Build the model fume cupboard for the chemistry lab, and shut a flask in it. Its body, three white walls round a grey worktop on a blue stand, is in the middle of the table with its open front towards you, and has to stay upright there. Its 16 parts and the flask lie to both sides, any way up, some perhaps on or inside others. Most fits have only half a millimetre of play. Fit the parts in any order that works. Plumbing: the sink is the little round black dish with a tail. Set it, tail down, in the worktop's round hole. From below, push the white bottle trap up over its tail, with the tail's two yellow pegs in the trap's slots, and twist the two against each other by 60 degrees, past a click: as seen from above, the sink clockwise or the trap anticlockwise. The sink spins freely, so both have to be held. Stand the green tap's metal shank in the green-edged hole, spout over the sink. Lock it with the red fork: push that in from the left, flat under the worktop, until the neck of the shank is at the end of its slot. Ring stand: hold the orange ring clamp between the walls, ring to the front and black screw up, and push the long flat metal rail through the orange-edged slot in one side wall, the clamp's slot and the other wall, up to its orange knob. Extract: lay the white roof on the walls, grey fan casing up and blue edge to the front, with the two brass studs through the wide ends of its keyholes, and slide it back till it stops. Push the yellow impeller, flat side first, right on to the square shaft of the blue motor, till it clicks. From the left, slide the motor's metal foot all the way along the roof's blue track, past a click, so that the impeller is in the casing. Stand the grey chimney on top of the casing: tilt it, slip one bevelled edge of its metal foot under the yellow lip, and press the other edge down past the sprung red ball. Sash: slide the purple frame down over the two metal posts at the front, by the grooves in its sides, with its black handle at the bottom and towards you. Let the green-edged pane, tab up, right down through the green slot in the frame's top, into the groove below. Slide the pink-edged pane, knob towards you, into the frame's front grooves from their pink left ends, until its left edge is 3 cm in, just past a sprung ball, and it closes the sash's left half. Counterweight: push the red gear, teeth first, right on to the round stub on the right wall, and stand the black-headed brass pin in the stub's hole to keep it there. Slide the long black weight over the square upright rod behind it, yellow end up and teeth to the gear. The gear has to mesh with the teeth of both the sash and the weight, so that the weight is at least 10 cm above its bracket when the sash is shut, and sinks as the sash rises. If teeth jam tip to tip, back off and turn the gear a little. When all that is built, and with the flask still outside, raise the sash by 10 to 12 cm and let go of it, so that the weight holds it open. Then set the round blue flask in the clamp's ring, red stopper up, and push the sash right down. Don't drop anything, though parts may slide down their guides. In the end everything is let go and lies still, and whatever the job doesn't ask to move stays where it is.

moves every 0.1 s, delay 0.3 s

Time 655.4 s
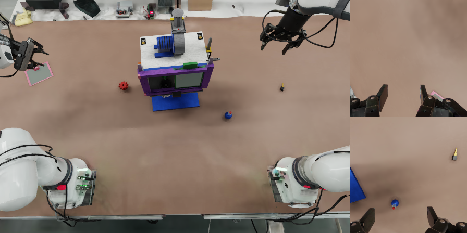C569 R599652378494599488598504481081e635561272 L337684398517592537454540421053e293628258

R503499490507489499505 L480515513497509510500
R502498491506490499505 L477517513497509511500
R502499492507489499505 L472520515497511513500
R501498492506491499500 L480515513498508511500
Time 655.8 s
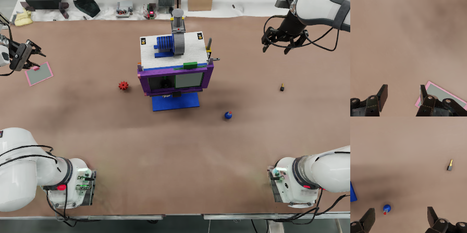C569 R602653378499600494600501491081e635561269 L329690401513594532445534424053e293628262

R499498491505493500500 L480515514498509511500
R498497491503494501500 L477516514497510512500
R497496491503495501500 L472519515497511513500
R497496492503495501500 L480514513497509511500
